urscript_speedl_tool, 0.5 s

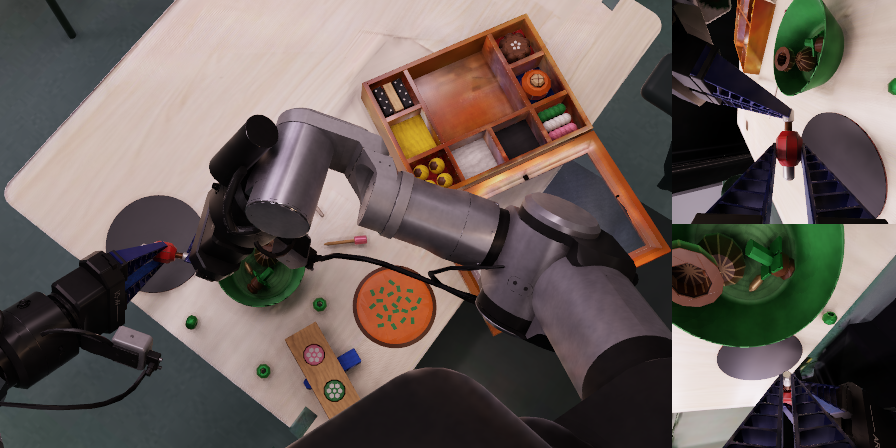R -182 1025 243, -43 89 -11, -17 -21 -96, 10. L -224 1026 243, 67 46 59, -19 87 -46, 26. Camera 1105, 0 96 27, 100 0 0

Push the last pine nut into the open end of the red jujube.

speedl(in_tool([-0.023, 0.000, 0.007, 0.00, 0.00, 0.00]), a=5) # right
rq_move(255) # right
speedl(in_tool([0.000, 0.001, 0.000, 0.00, 0.00, 0.00]), a=5) # left
rq_move(255) # left
